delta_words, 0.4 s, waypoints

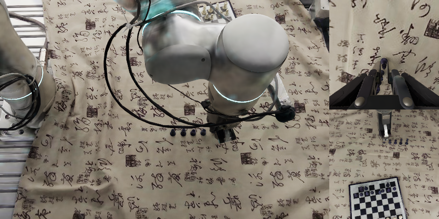R 125 805 256, 0 100 0, 26 0 -97, 10. Camera 836, -1 93 37, 100 1 0

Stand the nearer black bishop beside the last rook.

R left 1 down 2 near 1 open 15
